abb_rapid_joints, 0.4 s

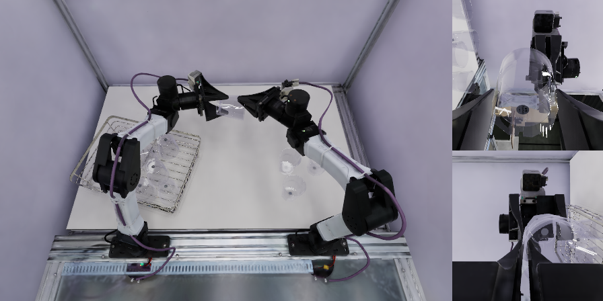R joints 21 84 60 19 -23 87, 389 -48 326, 71 70 -7, -4 -7 -100, 6. L joints -17 109 77 29 62 -88, 400 10 289, 19 -98 -2, 2 -2 100, 70. Camera -177 5 960, 51 0 -86, -1 -100 -1
T_ROB_R: MoveAbsJ [20.5,83.8,60.0,18.6,-23.3,86.5], vmax, fine, tool0;
T_ROB_R: g_MoveTo 6.1;
T_ROB_L: MoveAbsJ [-16.7,109.2,77.0,29.1,62.4,-88.1], vmax, fine, tool0;
T_ROB_L: g_MoveTo 69.8;

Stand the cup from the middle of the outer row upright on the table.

T_ROB_R: MoveAbsJ [18.5,84.2,60.0,18.7,-23.4,86.5], vmax, fine, tool0;
T_ROB_R: g_MoveTo 0.0;
T_ROB_L: MoveAbsJ [-14.8,109.2,76.9,29.1,62.5,-88.0], vmax, fine, tool0;
T_ROB_L: g_MoveTo 89.7;
